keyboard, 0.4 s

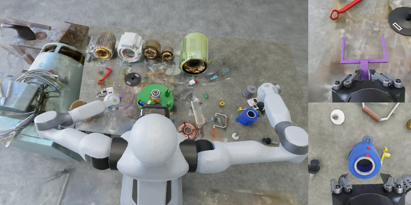R 691 1142 535, 24 97 8, -34 0 94, 77. L -275 1242 663, -12 87 48, 97 0 24, 18. Camera 1291, 1 89 46, 100 -1 0

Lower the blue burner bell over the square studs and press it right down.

R> a2 f7 L> x18
